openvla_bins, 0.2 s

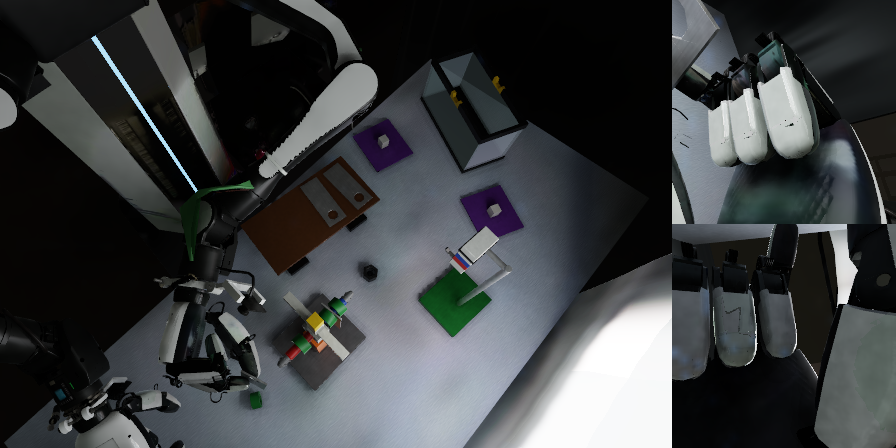R -269 337 709, 75 5 66, -24 -90 35, 44, tips 39 102 69, 40 34 75, 23 74 8, 39 72 -5, 53 72 -17. L -128 228 628, 50 71 50, -53 71 -47, 1, tips 32 -87 67, 31 -58 69, 19 -74 9, 32 -73 -5, 47 -73 -20. Camera 857, 0 -36 -93

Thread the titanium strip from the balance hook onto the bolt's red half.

128 128 128 128 128 128 128 128 128 128 128 128 128 128 128 128 128 128 128 128 128 128 126 133 143 137 132 140 0 128 128 128 128 128 128 128 128 128 128 128 128 128 128 128
